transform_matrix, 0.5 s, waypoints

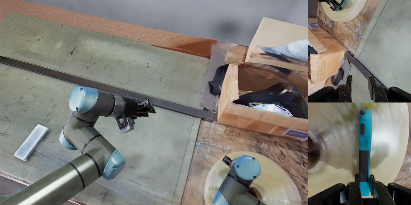R 455 -291 61, 32 -14 -94, 37 93 -1, 19. L 485 117 296, 46 -48 -75, -35 68 -65, 31. Camera 91 -27 1024, 51 16 -84, 30 -95 0
right matrix: -0.870 0.375 0.321 0.455 0.350 0.927 -0.135 -0.291 -0.348 -0.005 -0.937 0.061; gripper: 0.019
left matrix: -0.816 -0.348 0.461 0.485 -0.559 0.679 -0.476 0.117 -0.147 -0.646 -0.749 0.296; gripper: 0.031

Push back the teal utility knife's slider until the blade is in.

right matrix: -0.870 0.375 0.321 0.454 0.350 0.927 -0.135 -0.291 -0.348 -0.006 -0.937 0.060; gripper: 0.044
left matrix: -0.816 -0.348 0.462 0.485 -0.559 0.679 -0.476 0.117 -0.148 -0.647 -0.748 0.296; gripper: 0.030
